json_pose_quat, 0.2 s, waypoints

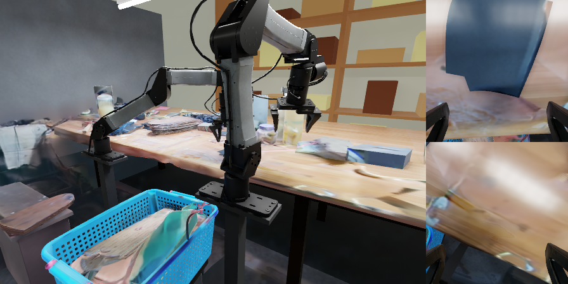R 275 -355 156, 21 13 -97, 50 -87 -1, 98. L 304 -102 69, 5 -3 -100, -3 -100 3, 98. Camera -457 -561 316, 78 55 -28, 58 -82 -1
{"right": {"position": [0.275, -0.355, 0.156], "rotation": [0.038, -0.959, -0.255, -0.117], "gripper": 0.098}, "left": {"position": [0.304, -0.102, 0.069], "rotation": [0.017, 0.999, -0.016, 0.026], "gripper": 0.098}}

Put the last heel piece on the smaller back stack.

{"right": {"rotation": [0.038, -0.959, -0.256, -0.118]}, "left": {"position": [0.300, -0.101, 0.031], "rotation": [-0.012, 1.000, -0.021, 0.017]}}
